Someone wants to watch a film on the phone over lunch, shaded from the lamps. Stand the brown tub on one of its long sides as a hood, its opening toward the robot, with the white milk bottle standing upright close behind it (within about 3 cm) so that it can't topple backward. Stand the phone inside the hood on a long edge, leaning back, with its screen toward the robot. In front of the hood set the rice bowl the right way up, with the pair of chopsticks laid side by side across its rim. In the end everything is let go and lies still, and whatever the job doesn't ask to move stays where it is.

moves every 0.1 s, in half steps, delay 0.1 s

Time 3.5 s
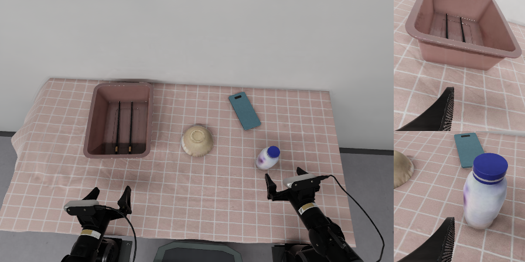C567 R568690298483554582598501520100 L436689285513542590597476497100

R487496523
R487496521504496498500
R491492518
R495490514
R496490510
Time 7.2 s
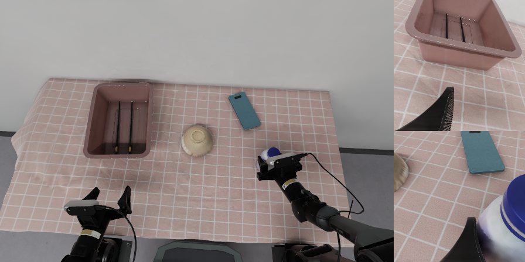C567 R562699314481557580597499524062 L436689285513542590597476497100

R498464510508502502490
R498472510508502502490
R496476510508500502490
R497476512508500502490
R497474512508500502490
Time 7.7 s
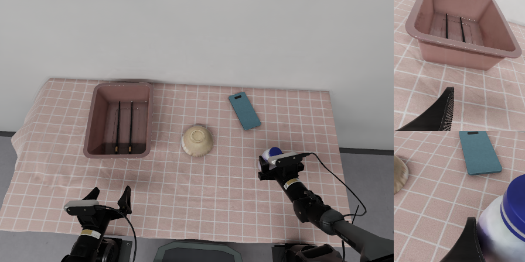C567 R563697314481557580597500523062 L436689285513542590597476497100

R496478510508500502490
R498486506
R498494502
R500496502
R500496502
R500496502
hold
R489492523502498502490
R478486541
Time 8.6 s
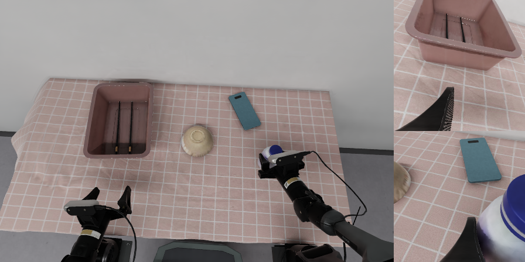C567 R562694316481554582597499523062 L436689285513542590597476497100

R467484562500496502490
R461490568496494500490
R459498570494494500490
R470506547492494498490
R468506546492494500490
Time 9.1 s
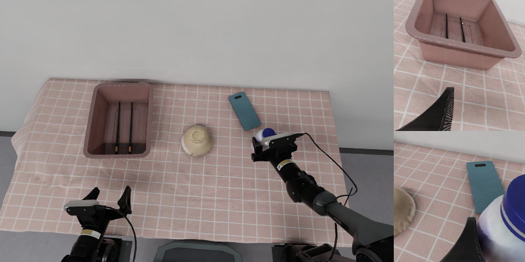C567 R555689330477551583596500526062 L436689285513542590597476497100

R462506552492494498490
R455504564492492500490
R464506548494494498490
R464506548494496500490
R458508550494494498490
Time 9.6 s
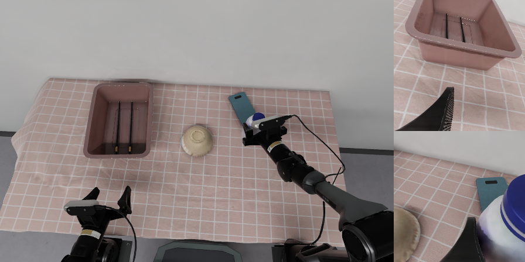C567 R548687342474551582595500530062 L436689285513542590597476497100

R451506562494494498490
R464508546494494498490
R460508546494494498490
R456510550494494498490
R447510561494494498490
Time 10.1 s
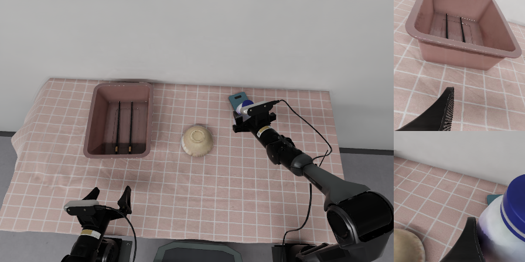C567 R539686354471552581594500534062 L436689285513542590597476497100

R460510544494496498490
R458510542494494498490
R452512546494494498490
R443512557496494500490
R456512540496496498490
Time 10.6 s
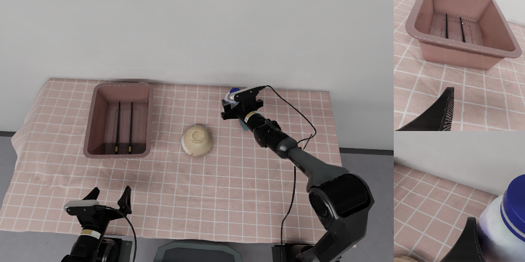C567 R531686365468552579593500537062 L436689285513542590597476497100

R454514538496494498490
R446514543496494498490
R436514551496494500490
R452514536496494498490
R449516532496494498490
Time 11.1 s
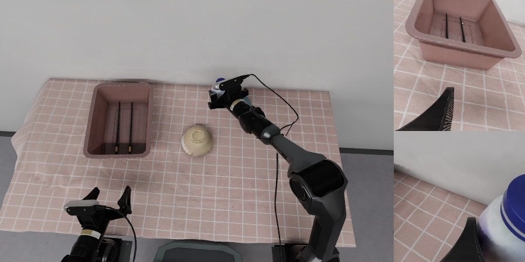C567 R518688376464551578591500541062 L436689285513542590597476497100

R444518537496494498490
R434520543496492498490
R449516528496494498490
R453520522496494498490
R457522520496494498490
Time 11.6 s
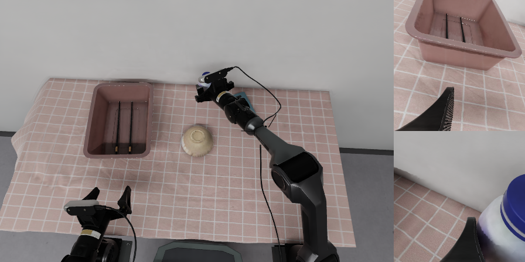C567 R508691383462552576589500545062 L436689285513542590597476497100

R459520520496494498490
R463518516496496498490
R472514509
R482514505
R490516502
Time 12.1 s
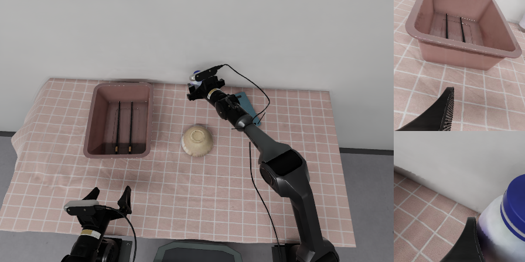C567 R501696387460553575588500548062 L436689285513542590597476497100

R494518502
R496518504
R496512502
R496510502
R498510502
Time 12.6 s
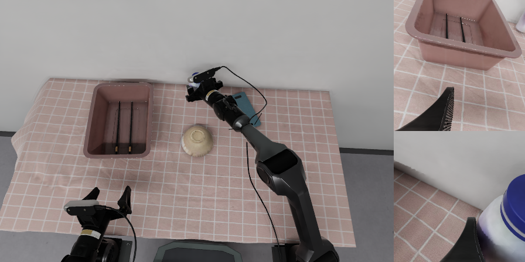C567 R500700388460554574588500547062 L436689285513542590597476497100

R498504502
hold
R498498500
R498498500500498502527
R498498500500498502527
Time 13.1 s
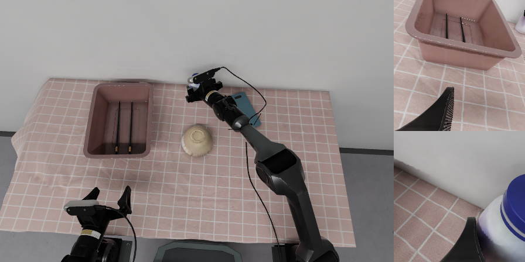C567 R500700388460553574588499548068 L436689285513542590597476497100

R500502500500498500520
R506516496
R506522494494500494500
R506522494494500496500
R506520494494500496500
